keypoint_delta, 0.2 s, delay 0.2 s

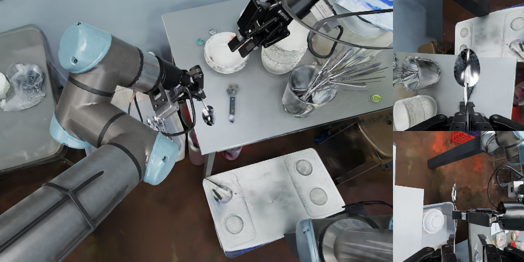R 91 422 371, -67 71 -23, -67 -71 -23, 36. L 8 536 326, 59 78 21, -73 63 -26, 5. Camera 756, 0 92 39, 100 0 0

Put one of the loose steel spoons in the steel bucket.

R500500500503503501497497499 L557423496523482507513484503
